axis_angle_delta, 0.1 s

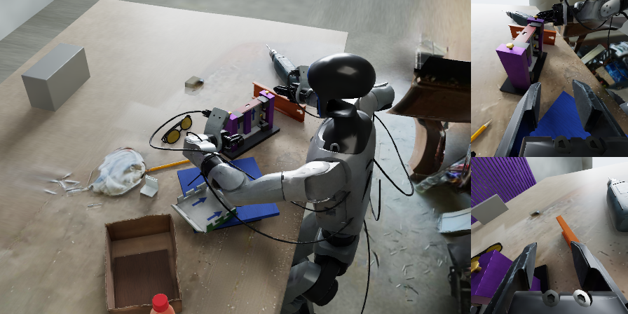R 267 -409 120, 86 -44 -26, -51 -78 -36, 42. L 302 -79 155, -26 -89 -37, -96 25 9, 36. Camera -112 938 1047, 28 -70 -66, -93 -38 0

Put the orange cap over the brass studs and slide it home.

right position: 2.7 -4.9 0.7; rotation: -0.37 0.86 0.37 15.3; gripper: 4.2
left rotation: 0.75 -0.42 0.50 0.1; gripper: 3.6
